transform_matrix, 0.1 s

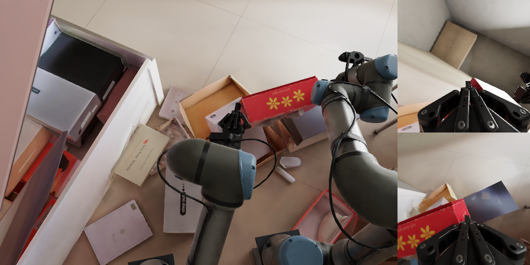R 547 -509 488, 32 18 -93, -19 -95 -25, 0. L 536 -173 492, 92 -38 10, -38 -77 52, 0. Camera 52 63 1579, 35 -7 -93, -18 -98 0
right matrix: 0.929 -0.190 0.318 0.547 -0.257 -0.949 0.183 -0.509 0.267 -0.251 -0.930 0.488; gripper: 0.000
left matrix: 0.125 -0.376 0.918 0.536 0.510 -0.770 -0.385 -0.173 0.851 0.516 0.095 0.492; gripper: 0.000

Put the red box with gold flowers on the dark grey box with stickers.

right matrix: 0.926 -0.201 0.320 0.539 -0.270 -0.944 0.187 -0.519 0.264 -0.260 -0.929 0.483
left matrix: 0.151 -0.402 0.903 0.532 0.503 -0.756 -0.420 -0.193 0.851 0.518 0.088 0.487
